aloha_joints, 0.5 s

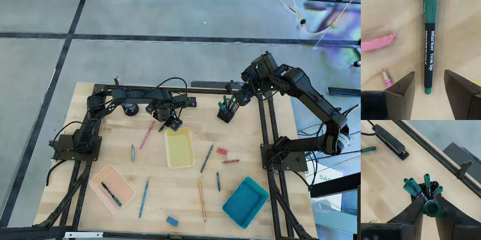R joints -45 71 79 -66 0 1, 210 -255 276, 38 36 -85, 69 -72 0, 10. L joints 22 122 93 -62 0 -34, 144 88 48, -1 4 -100, -56 -83 -2, 28. Camera -298 -6 1039, 42 1 -91, 5 -100 1
[0.390, 2.133, 1.622, -1.090, -0.002, -0.594, 0.35, -0.777, 1.235, 1.381, -1.153, 0.007, 0.009, 0.13]

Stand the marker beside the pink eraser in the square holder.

[0.390, 2.164, 1.555, -0.993, 0.001, -0.591, 0.36, -0.775, 1.249, 1.273, -1.034, 0.008, 0.012, 0.00]
